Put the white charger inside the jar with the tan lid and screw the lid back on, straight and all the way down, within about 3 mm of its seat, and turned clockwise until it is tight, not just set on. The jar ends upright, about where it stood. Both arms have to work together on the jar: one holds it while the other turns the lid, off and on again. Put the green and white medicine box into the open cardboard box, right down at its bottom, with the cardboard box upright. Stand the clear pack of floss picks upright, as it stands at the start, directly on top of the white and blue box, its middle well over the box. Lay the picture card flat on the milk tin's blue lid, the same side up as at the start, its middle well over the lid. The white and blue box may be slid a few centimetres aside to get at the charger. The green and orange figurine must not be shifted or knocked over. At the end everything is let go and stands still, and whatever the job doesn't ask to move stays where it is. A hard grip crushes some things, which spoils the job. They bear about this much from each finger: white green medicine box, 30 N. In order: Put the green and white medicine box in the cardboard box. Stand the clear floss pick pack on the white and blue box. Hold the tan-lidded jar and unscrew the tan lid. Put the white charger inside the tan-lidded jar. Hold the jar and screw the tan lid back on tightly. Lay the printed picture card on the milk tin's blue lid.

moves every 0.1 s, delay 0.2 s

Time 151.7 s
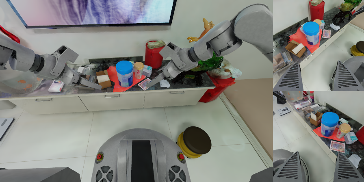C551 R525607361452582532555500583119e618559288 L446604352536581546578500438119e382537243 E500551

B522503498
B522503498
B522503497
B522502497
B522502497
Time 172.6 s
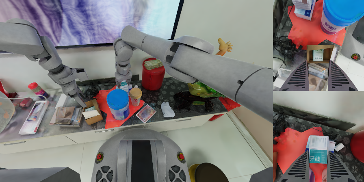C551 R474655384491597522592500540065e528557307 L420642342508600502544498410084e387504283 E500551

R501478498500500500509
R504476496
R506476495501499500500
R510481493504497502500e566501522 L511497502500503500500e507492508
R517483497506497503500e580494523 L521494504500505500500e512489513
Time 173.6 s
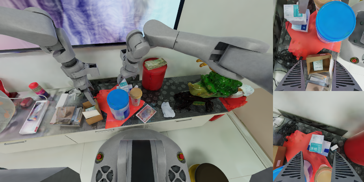C551 R483635377472589536585505552098e577561308 L441636348508600502527500404101e399498294 E500551

R548498474517488515500 L562492511500521502500e542499530
R545516468516488515500 L559497511499522503500
R543528466517487516500 L563497515500524503500
R537547462516486516500e535506414 L562499516500526503500
R532559461516486516500e512519436 L559501515500526502500
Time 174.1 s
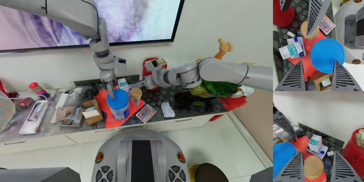C551 R502633368439559552568506573098e616567277 L473631355504600500491500400101e421495309 E500551

R524563463512489512500e495528462 L550503513500523502500e540511514
R515558467510491510500e484535479 L541504510500520502500e532513510
R507542477505494507500 L527505505500513501500
R501526486503496504500 L520503504500509500500
R498513492502498502500 L510501502500505500500
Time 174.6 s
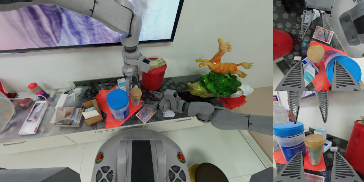C551 R512655356421533551554501584098e620575256 L495631362501600499456500410101e440498315 E500551

R497507494 L504501500
R498503495
R499503496
R499503496
R499503496
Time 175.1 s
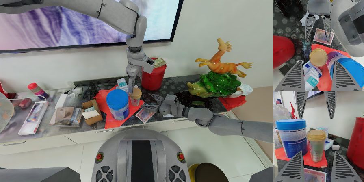C551 R512658355419530551553500585098e617580256 L498632362501600499452500412101e443499316 E500551

R499502497
R499501498
hold
hold
hold
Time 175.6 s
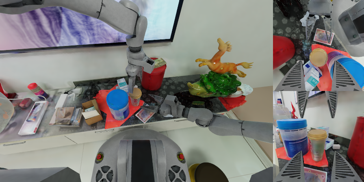C551 R512659354419531550552500585098e616581256 L498632362501600499452500412101e444500316 E500551

R490504504 L499508500
R480508510 L498517500
R473510516 L498525500
R470510519 L498528500
R471509520 L498528500
R473508520 L498527500
R477506518 L499522500
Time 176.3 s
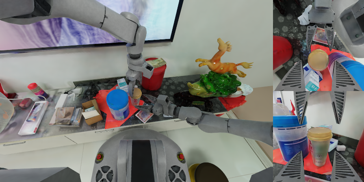C551 R499664359419531549552501586098e609587261 L497642362501600499452500412101e445505318 E500551

R481504515 L499517499
R490501511 L499509500
R497498507 L498503501
R501498505 L498501502
R502498505 L498501502
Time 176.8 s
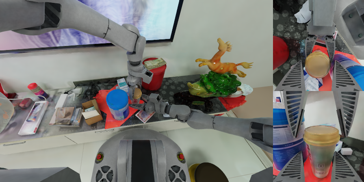C551 R491667363418531549552501586098e602592265 L498649362501600499452500413101e446510319 E500551

R502498505 L498501502
R502498505 L498501502
R501498504
R501499503
hold
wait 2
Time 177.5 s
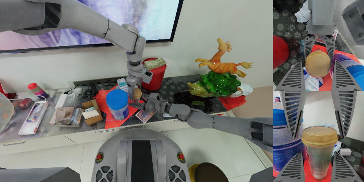C551 R492667364419531549552500585098e602592265 L497649362501600499452500412101e446510319 E500551

hold
R500500500499500500460 L500500500500500501460
R500500500499500500460 L500499500500500501460
R500499499500499500460 L500499500500500500460
R499499498500499500460 L500500499500500500460
R499499499500499500460 L500500499500499500460
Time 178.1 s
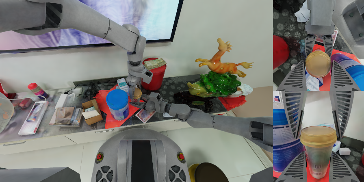C551 R492667365419532550552500585079e602591265 L497649362501600499452500412090e447510319 E500551

R499499499500500500460
hold
hold
hold
hold
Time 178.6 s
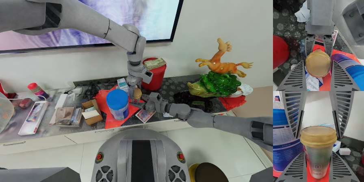C551 R492667365419532549552500585079e602591265 L497649362501600499452500412090e447510319 E500551

R500496500 L501496501
R501493501 L502493501
R502492502 L503493502
R504494503 L504494503
R502496503 L503496502500488500490
R500497502 L501498502500477500490
L500500501500472500490
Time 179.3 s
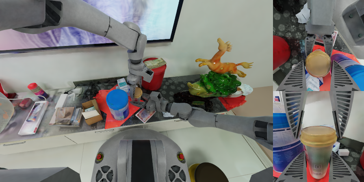C551 R493664365419532550552500585079e603590265 L498647363501600499458500409090e447510319 E500551

L500500500500471500490
L500501500500471501490
L500501499500472501490
L500502499500473500490e497520503
L499502498500473500490
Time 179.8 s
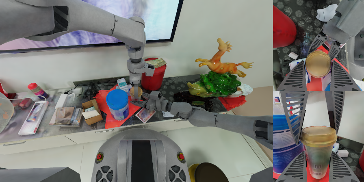C551 R493664366419531550553500585079e604590265 L498646364501600501513500401090e447515320 E500551

R500502498 L499503497499473500490
R500503498 L499504496499474500490
R500502498 L499504497499475501490
L500500500499474500490e508500500
L500499500500473500490
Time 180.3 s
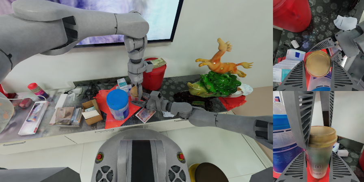C551 R493664365419532549552500585079e604590265 L498647363501600501552500415090e446522321 E500551

L500499501500472500490
L500499501500474500490
L500498501500478500490e502488499
L501494501500486499490e503483498
R500498502 L502487503501492500490
